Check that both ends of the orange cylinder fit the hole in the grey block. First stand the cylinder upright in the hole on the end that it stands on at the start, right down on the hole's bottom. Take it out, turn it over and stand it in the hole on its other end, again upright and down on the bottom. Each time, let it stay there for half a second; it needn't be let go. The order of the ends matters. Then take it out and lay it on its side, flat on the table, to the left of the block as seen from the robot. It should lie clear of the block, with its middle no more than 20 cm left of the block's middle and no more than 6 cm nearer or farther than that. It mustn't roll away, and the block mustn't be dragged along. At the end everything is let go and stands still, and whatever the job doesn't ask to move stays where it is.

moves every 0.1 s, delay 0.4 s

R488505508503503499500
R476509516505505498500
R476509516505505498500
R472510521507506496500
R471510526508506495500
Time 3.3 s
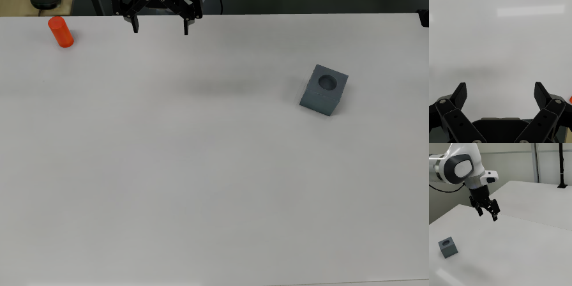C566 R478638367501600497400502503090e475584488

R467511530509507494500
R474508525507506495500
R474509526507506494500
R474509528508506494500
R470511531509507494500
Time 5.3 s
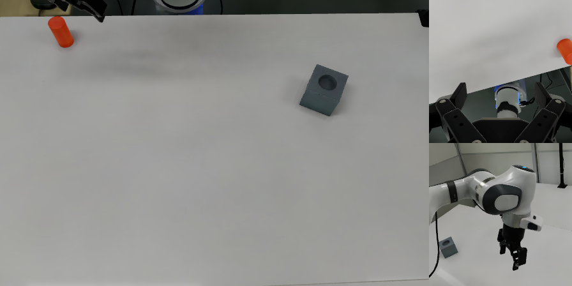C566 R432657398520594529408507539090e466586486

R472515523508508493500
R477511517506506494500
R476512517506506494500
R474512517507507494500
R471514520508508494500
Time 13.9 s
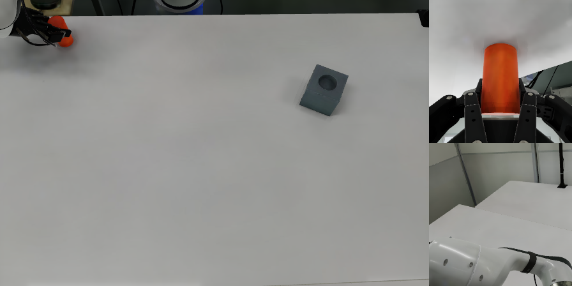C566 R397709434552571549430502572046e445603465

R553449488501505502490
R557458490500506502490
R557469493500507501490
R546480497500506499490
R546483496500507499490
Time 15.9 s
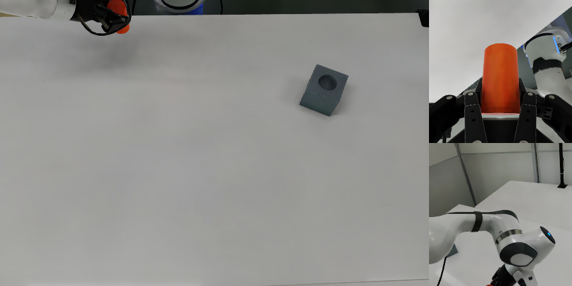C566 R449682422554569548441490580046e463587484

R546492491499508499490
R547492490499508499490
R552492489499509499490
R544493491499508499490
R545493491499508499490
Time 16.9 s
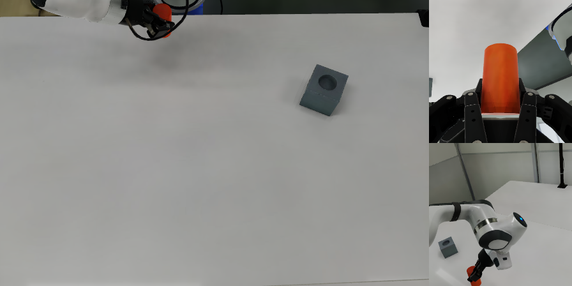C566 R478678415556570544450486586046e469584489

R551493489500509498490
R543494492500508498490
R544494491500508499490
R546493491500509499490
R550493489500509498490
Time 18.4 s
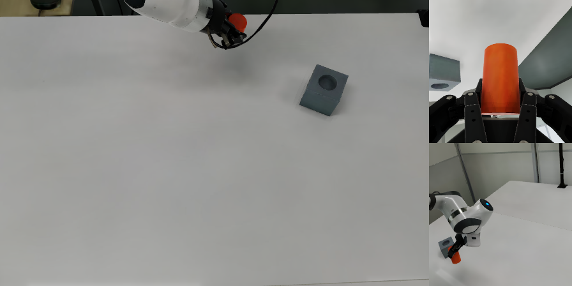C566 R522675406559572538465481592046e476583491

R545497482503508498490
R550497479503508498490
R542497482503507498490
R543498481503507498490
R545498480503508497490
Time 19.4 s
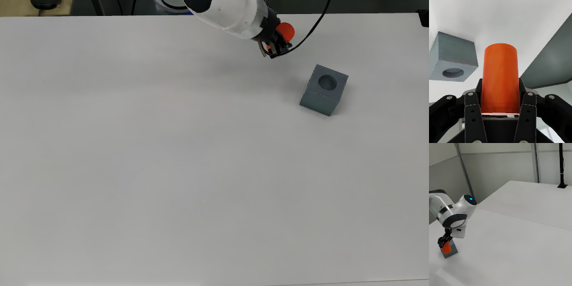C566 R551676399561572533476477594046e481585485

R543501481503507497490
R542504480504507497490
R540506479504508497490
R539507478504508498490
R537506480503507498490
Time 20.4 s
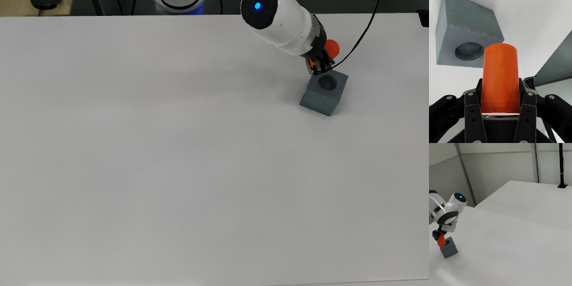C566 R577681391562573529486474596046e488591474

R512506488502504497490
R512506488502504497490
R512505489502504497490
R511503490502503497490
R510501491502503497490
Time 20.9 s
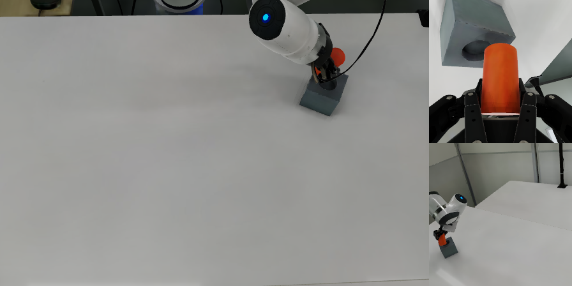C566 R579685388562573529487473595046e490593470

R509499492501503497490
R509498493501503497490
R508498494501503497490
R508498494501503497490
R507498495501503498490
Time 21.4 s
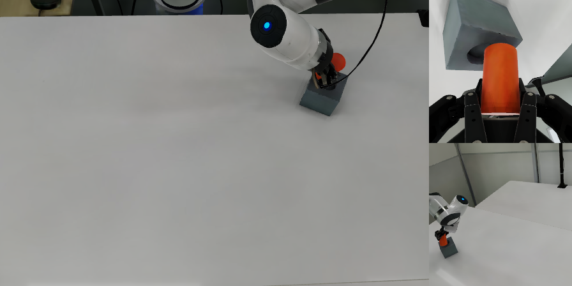C566 R580687387562572529487473595046e491595468

R504499496
R502500497
hold
hold
hold
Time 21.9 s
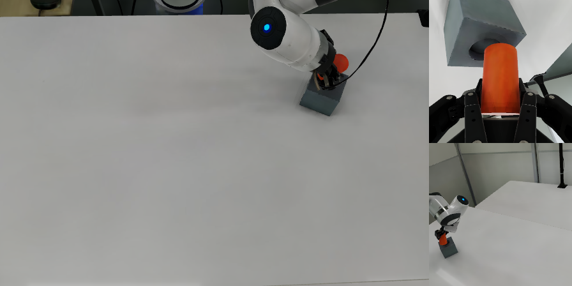C566 R582686385565571528488473595046e491595467

hold
hold
hold
R501503497
R502508492
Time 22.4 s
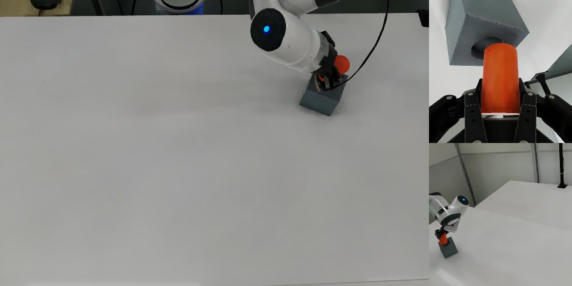C566 R583687385565571528489472595046e491596466

R503511490
R504514488
R504514492499498499490
R502514495497496499490
R501512500493492497490
R500511503490489496490
R499508503491490496490
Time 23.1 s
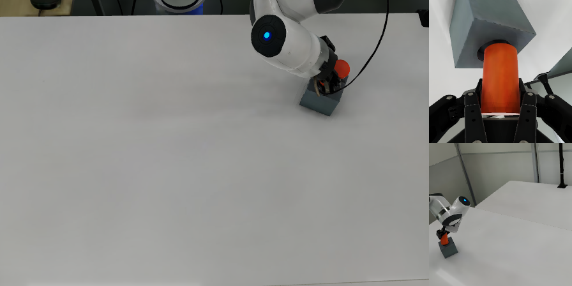C566 R583690382565571528490472595046e492597464

R498506506488487495490
R497507508485484494490
R496507511483481493490
R495507513481480492490
R494507512486485495490
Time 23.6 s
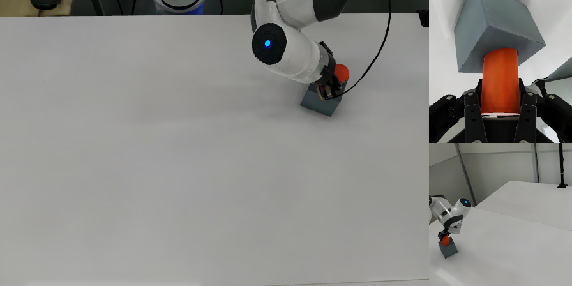C566 R584692382565570528480480596046e493599463

R493506511491491497490
R493506510495495499490
R493505510497497499490
R493505509497498500490
R493505509
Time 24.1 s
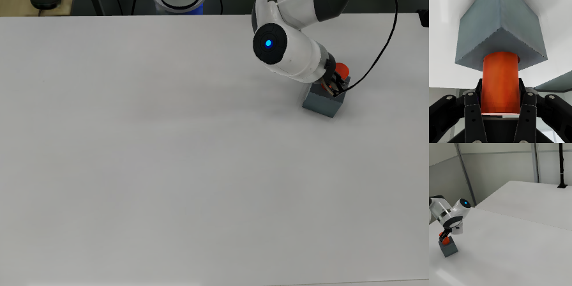C566 R584693383565570529461499592046e492599463

R493505509
R494505508
R495505507
R496504504
R497504502
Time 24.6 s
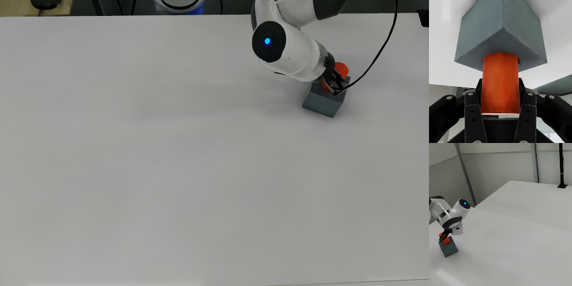C566 R584693384566570527460502591046e492598464

R498504501
R499504501
R499504501
R499504501
R499504501
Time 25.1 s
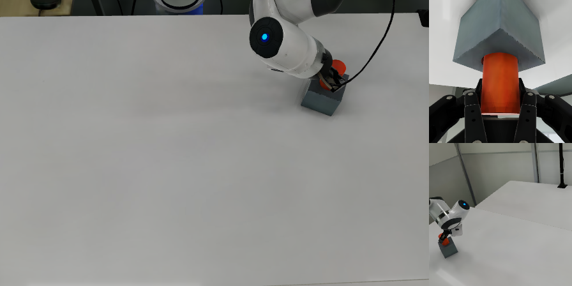C566 R583693386565570527459502591046e491597465

R499504501
R499504501
R499504501
R499504501
R499504501
R499504501501499501514
R499504501501499501513
R499504501501499501513
R500501498500500500506
R502496494
R502495493
R502495494
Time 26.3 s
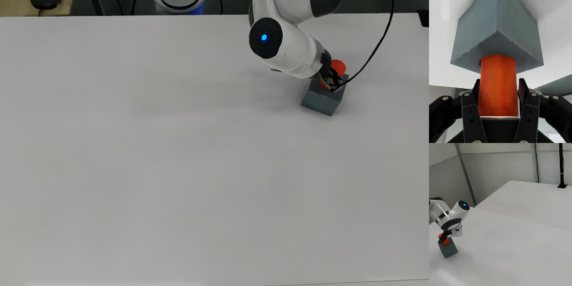C566 R582695387565571529459501591059e491597465

R503495494
R502496495
R502497497
hold
R501499500504500493516
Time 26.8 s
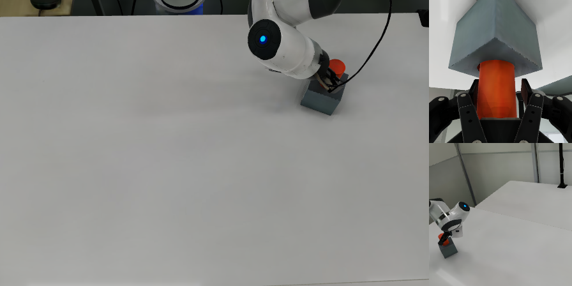C566 R582695387565571528459502591059e491597465

R501499500507500487516
R501498500510500480513
R501497500511500476500
R502496499512500474500
R504495499511500473500
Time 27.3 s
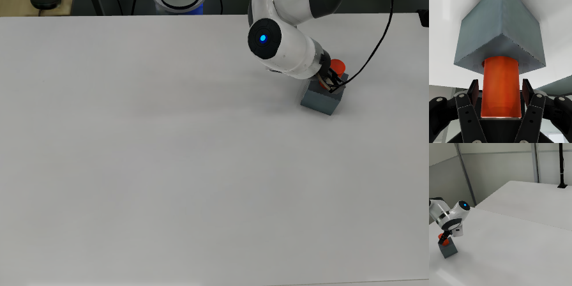C566 R582694386567568528459502591071e490598463

R506495498511500473500
R507495498511500473500
R507495498511500473500
R507495497511501473500
R506495496511501473500
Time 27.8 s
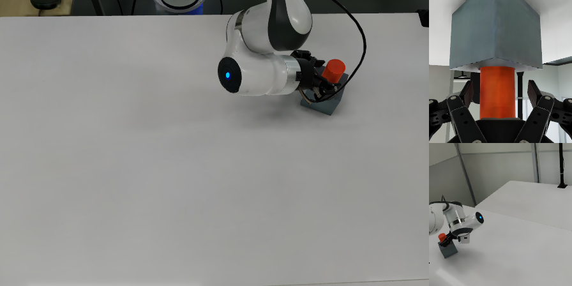C566 R581694386583543536459501591075e486603456

R506495495511501473500
R505494494508501480500
R505494494505501487500
R505493494503501493500
R506490496502501495500
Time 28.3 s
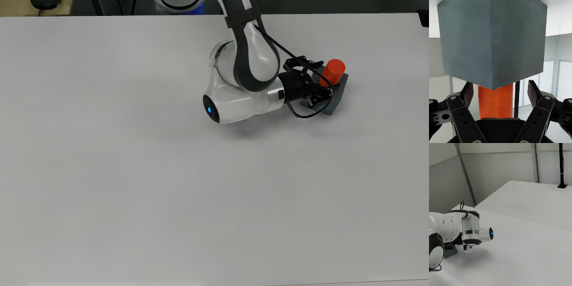C566 R581695387591512541459501591075e482612447

R505490497501502496500
R504492498502502497500
R502495499
R501498500
hold
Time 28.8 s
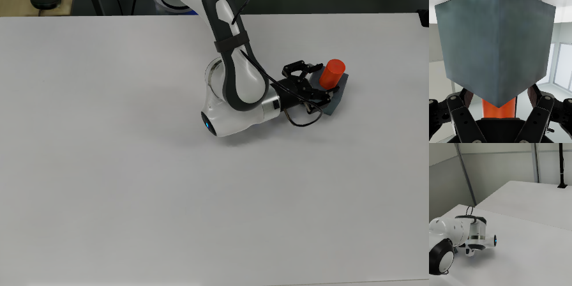C566 R582694386591502541459502591075e480618442

hold
R500501502
R500501502
R499501502
hold
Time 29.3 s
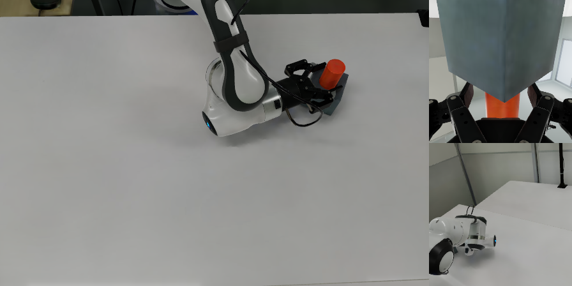C566 R582693385592500540460502592075e480618442

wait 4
R500499500499500500460
R500499500499500500460
R500499500499500500460
R500499500499500500460
R500499500499500500460
R500499500499500500460
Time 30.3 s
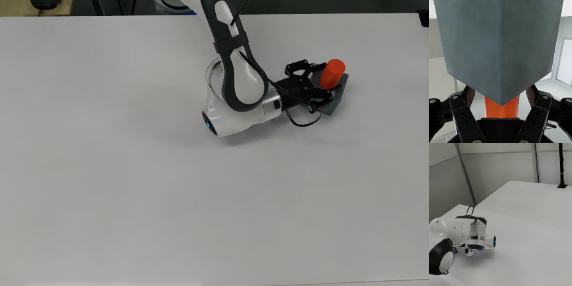C566 R582693385592499540460501592056e480618442

R500499500499500500460
R500499500500500500460
hold
hold
hold
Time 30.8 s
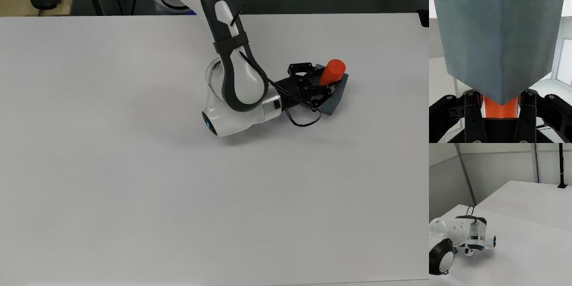C566 R582693385592500540460502592046e480617443

hold
R500478504
R500457508
R499453509492500497490
R498459510485500495490
R498476509465500486490
R498490507451500479490
R498500505459500482490
R499504502453501479490
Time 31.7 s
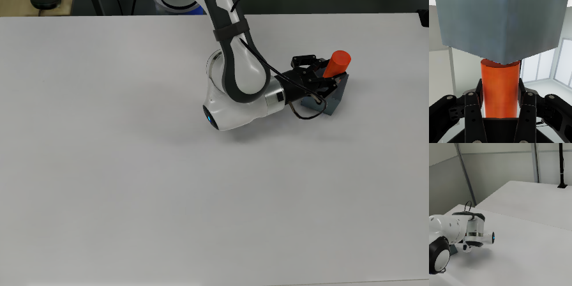C566 R583682386592499540460509591046e480613446

R500504501447501476490
R501504500456501481490
R501504499451501479490
R501504498446501477490
R501504498456501481490
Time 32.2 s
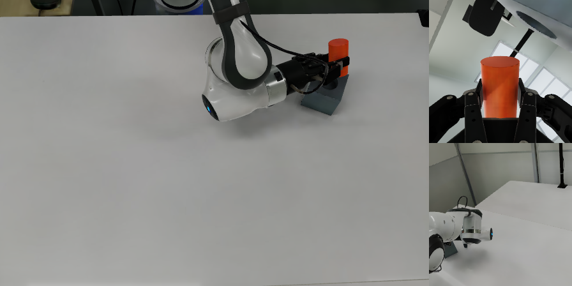C566 R582678388591499541471567568046e479609449

R501505498450501479490
R502506499445501477490
R502506499455501482490
R501506499450500480490
R501506498444500477490
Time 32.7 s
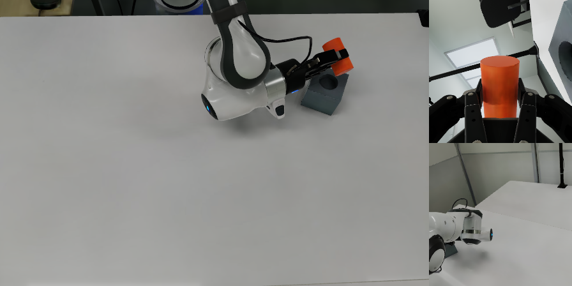C566 R582678388591498540495599516046e478609449

R501506498454500482490
R500507499450500480490
R500508499444500478490
R500509499454500482490
R500514497466499488490
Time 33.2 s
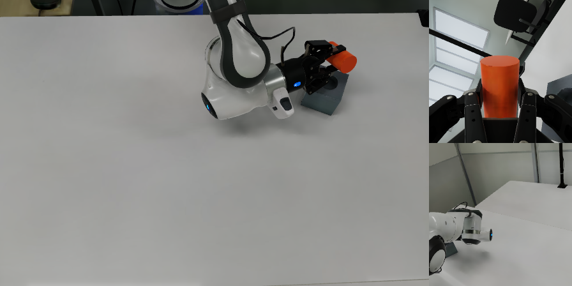C566 R582677388592498540522586454046e477609449

R500519496477499492490
R501521495482499495490
R501519494488499496490
R502517494490499497490
R502516493491498497490
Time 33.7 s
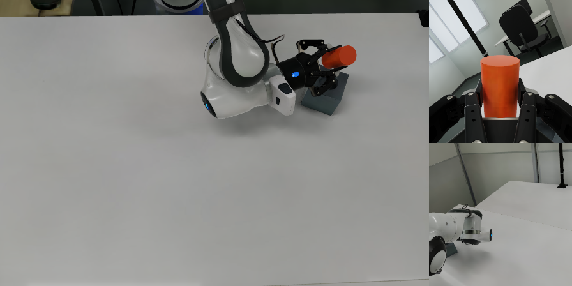C566 R582678388592498540536547419046e476609449

R502516491490498498490
R502517490490498497490
R502517489490499497490
R502514490492499498490
R502512492494498499490
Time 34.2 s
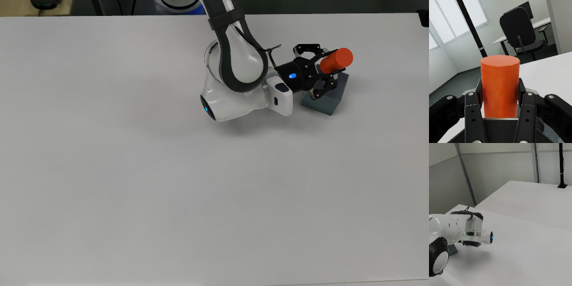C566 R582682388592498540537536415046e476611447

R502509493495498500490
R502508493496498500490
R502508493496498500490
R502508494497498500490
R502507494
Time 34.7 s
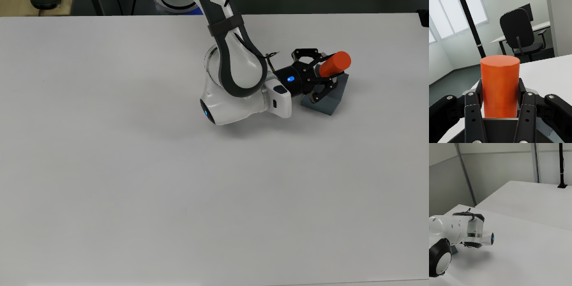C566 R582684387592498539538530413046e476613446

R502505495
R501503497
hold
hold
hold
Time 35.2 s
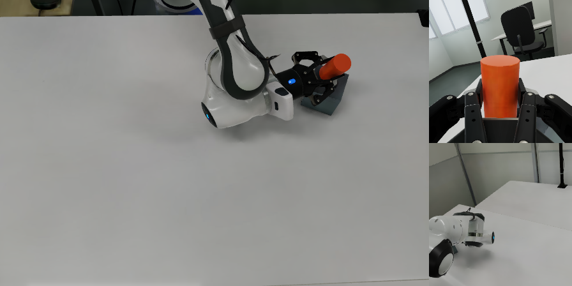C566 R582686386591500541539528412046e476615445

R500499502
R499499502
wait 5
R501503500
R502507498
R503510495
R505513492
R505516493499500500490
R505517494497500499490
R504517496494500497490
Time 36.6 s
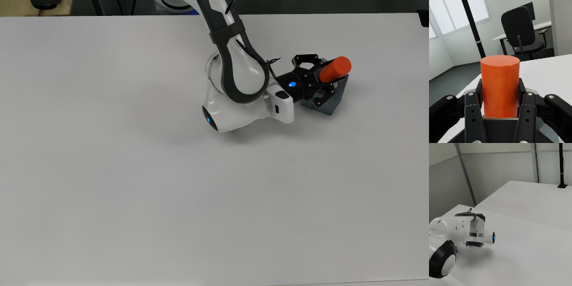C566 R582687385591500541540527412046e475616443

R503517498491500496490
R503517498493500496490
R502518500490500495490
R501518502487500494490
R500516504485500493490
